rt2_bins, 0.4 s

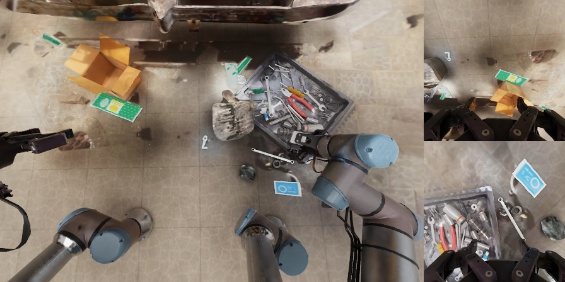R 415 -381 172, 19 5 -98, -68 72 -9, 88. L 377 386 426, 49 -2 -87, -1 100 -2, 87. Camera 309 -42 814, 16 3 -99, 5 -100 -2

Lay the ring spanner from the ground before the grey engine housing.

0 103 155 59 120 152 196 0 128 128 128 128 128 128 1
